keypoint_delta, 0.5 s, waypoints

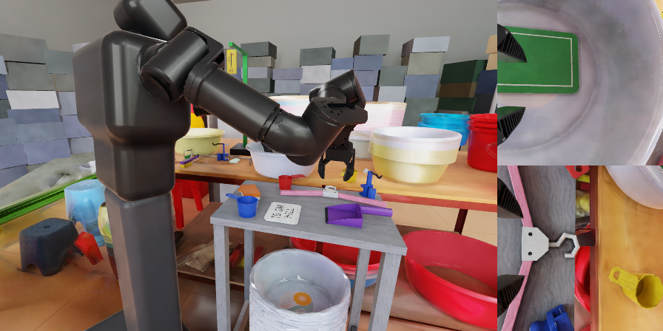R 303 281 824, 10 91 40, 96 2 -28, 63. L 137 277 1110, 42 90 -8, -68 26 -68, 51. Camera 360, 0 28 96, 100 0 0

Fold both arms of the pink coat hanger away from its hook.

R520512586500514466490512465 L500500500497501497503499503
